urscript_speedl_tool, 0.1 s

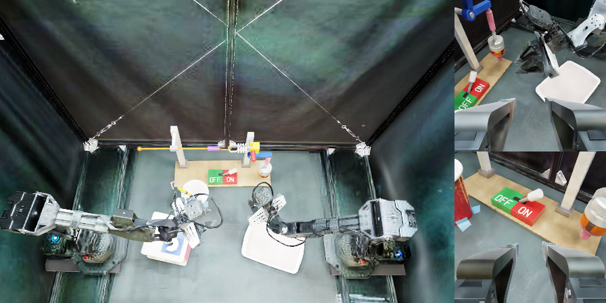R 115 1135 376, -45 54 71, 82 -5 57, 25. L -35 994 266, 74 57 36, 45 -3 -89, 32. Camera 1242, 2 89 45, 100 -2 0

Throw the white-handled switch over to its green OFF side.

speedl(in_tool([-0.007, 0.022, 0.143, -0.42, 0.19, 0.19]), a=5) # right
rq_move(193) # right
speedl(in_tool([0.001, -0.006, 0.006, 0.00, 0.00, 0.00]), a=5) # left
rq_move(130) # left
